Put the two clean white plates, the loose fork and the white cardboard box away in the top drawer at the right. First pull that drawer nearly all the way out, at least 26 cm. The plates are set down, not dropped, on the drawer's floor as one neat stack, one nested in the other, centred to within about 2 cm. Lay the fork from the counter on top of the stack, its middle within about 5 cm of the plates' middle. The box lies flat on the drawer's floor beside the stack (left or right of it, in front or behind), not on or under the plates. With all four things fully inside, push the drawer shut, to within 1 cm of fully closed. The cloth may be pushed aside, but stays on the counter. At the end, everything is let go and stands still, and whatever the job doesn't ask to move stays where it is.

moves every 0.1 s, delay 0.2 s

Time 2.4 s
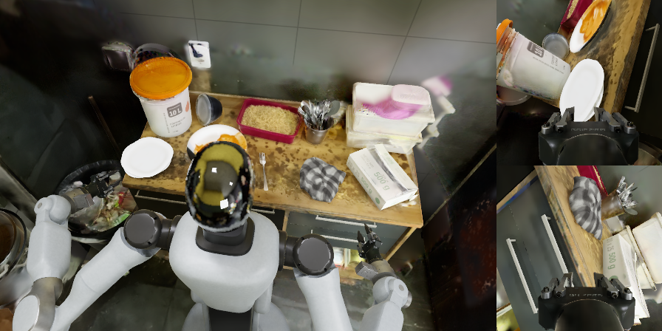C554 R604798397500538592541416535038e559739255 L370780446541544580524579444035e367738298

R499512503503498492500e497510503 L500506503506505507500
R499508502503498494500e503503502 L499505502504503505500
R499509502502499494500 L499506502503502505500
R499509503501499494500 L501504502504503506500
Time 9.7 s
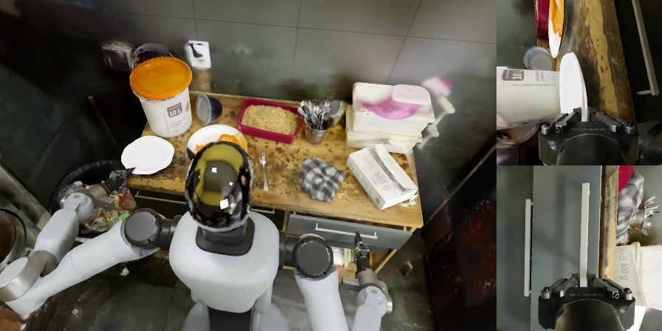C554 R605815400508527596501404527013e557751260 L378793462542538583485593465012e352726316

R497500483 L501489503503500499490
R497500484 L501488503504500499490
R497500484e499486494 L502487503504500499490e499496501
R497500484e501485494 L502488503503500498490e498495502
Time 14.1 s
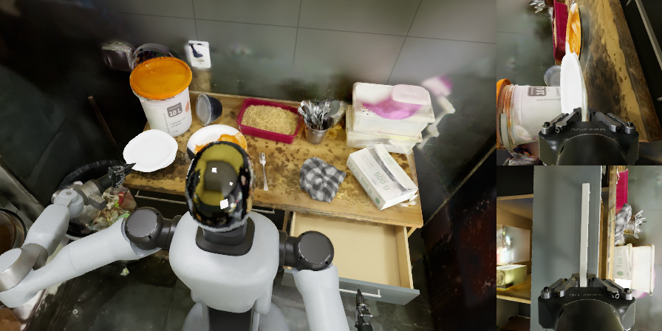C554 R596815344508526596501404527013e550717249 L382781460556529578485596475012e349717318

R499500492 L502489503502501499490
R499500492 L501489504
R499500493 L501488505503500498490
R499500493 L502488504503501498490
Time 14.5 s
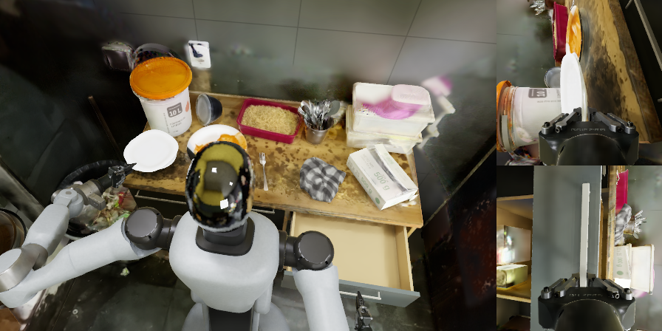C554 R596815342508526596501404527013e550716249 L383781459557529577484596476012e349717318

R499500493 L501489504503501498490
R499500492 L501490504
R499500493 L501489504
R500500495 L501489504
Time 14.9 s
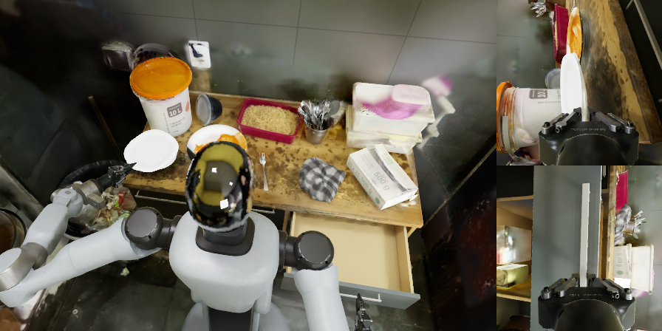C554 R595815340508526596501404526013e550716249 L383781459558528577485596476012e349717319

R500500497 L501491503
R500500497 L500494502
R500500497 L500497501
R500500497 L500498501
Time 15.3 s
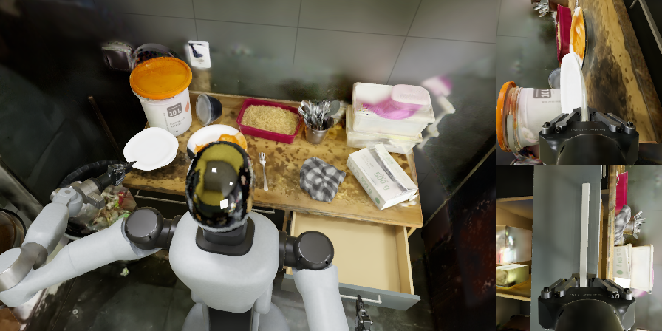C554 R595815340508526596501404526013e550716249 L383779460558526577486596478012e349717319

R500500498
hold
hold
hold
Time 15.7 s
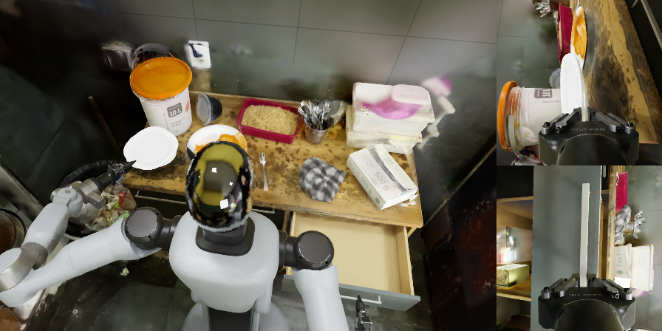C554 R595815339508527596501404527013e550716249 L383778460558526577486597478012e349718319

R500500500500500500522
R500500500500500499522
R500500500500500500519
R500500501500499500506
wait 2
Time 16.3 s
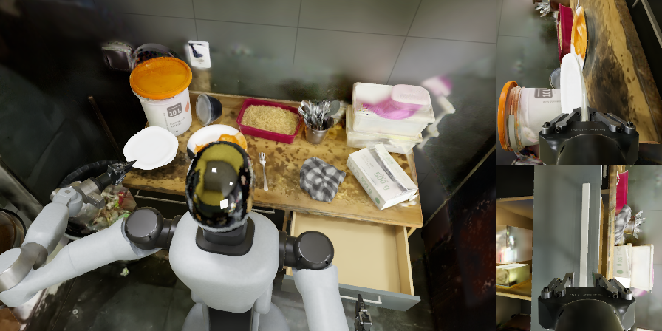C554 R595815339508527596501404527033e549715249 L383778460558526577486597478012e349718319

hold
R500499497 L506500498500501500490
R499498493 L511500496500502500490
R499498490 L515501495500503500490
R499498490 L516503494499503501490
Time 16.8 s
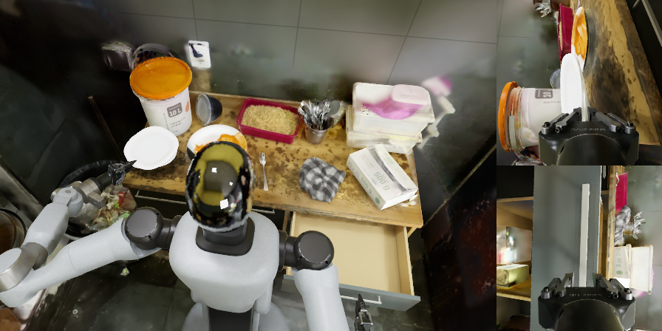C554 R595815338507526596500404526033e550715249 L385777460558525577486597479012e349718319

R498498490 L516504494499503501490
R498498490 L516505493499503501490
R498498490 L515505493499503500490
R499499493 L511505494
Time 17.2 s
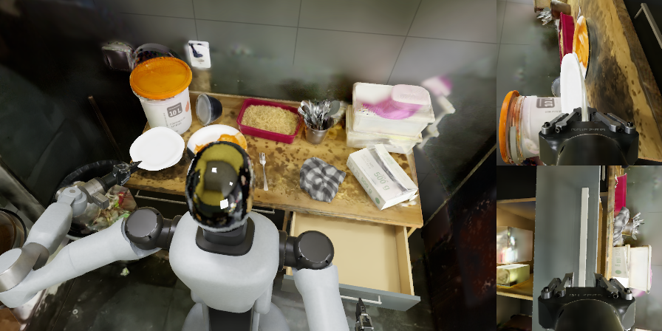C554 R594814335507526596500404526033e549713249 L390777459561525575485597480012e349717318

R498495498 L510505495499503501490
R496489502500499500500 L511505494499503501490
R496486504500498500500 L513504494
R496486505500497500500 L513505494499503500490
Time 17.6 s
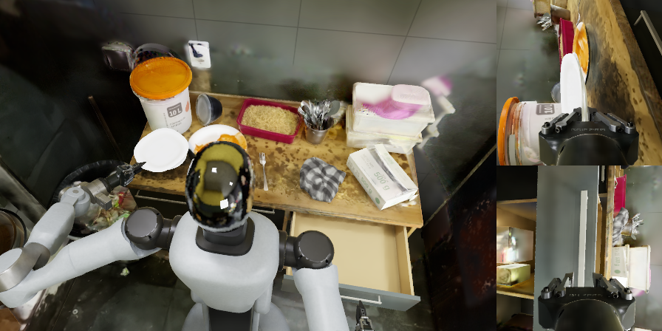C554 R594812333507527596500404527033e549711249 L394777457563525573485597480012e349717318

R496486505 L512506494
R496486505500497500500 L512505494499503501490
R496486505 L513504494
R497490504 L509505495
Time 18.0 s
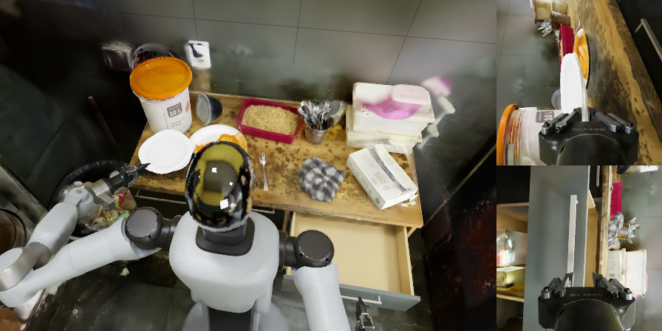C554 R592807334504527596499404527033e549707249 L399777456565525572484597480012e349717319

R495492506500498500500 L510506494499502500490
R494492508499497500500 L512506493499503501490
R493490509499496500500 L515505493499503501490
R493489510500496501500 L517504493499503500490
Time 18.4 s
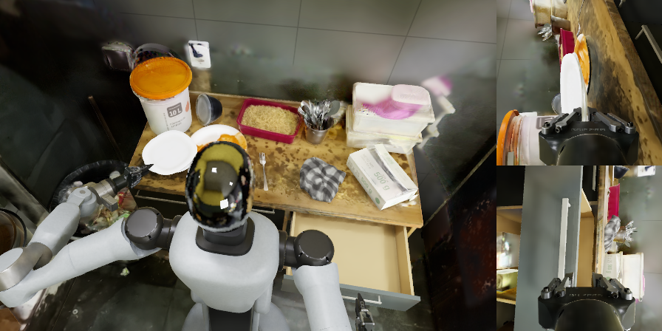C554 R591803336501527596498404527033e549703249 L403777455567525570484597481012e349717319

R492490510500497501500e495495500 L516506493499504500490
R492490510500497500500e493496500 L516506492499504501490
R493490510500497499500 L516504493499503501490
R493492510499496500508 L517504493499503501490
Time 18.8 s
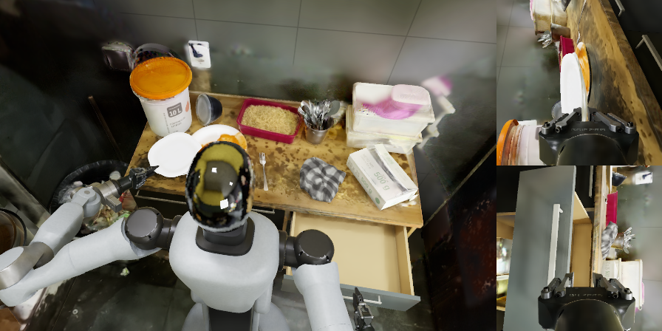C554 R587798340496527596498404527033e549699250 L409778453570525567483597482012e349717319

R492494511499496500507 L516506493499503501490
R492494512500496500505e498499500 L516506492499503500490
R492494512500496500500e497501499 L516505492499504500490
R493494512500497500500 L516504493499504501490
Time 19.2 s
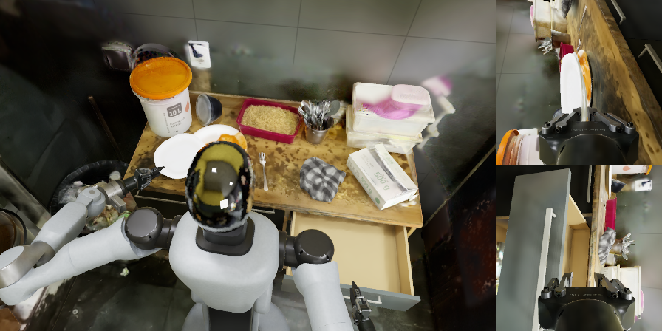C554 R585796344492528596496404528040e549697250 L414778452571525565482597482012e349717320

R492494512500497500500 L517503493499503501490
R492494511500497500500 L517505493499503501490
R494496508 L513505493499503500490
R494497509500497500500 L512505493499503500490
